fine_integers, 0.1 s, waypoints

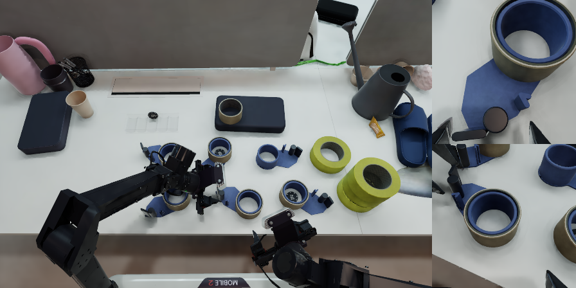R 168 -129 122, 73 31 -61, 39 -92 1, 87. L 297 13 52, 3 -69 -72, -100 -7 2, 61. Camera -8 -1 849, 51 2 -86, 0 -100 -2
16790,-12864,12171,-26211,-5459,-12902,8720,29681,1280,5229,18425,-17052,7206,6058

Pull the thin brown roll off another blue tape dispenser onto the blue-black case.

16748,-12926,12081,-26199,-5445,-12907,8742,30242,666,3945,18671,-17039,7299,2056
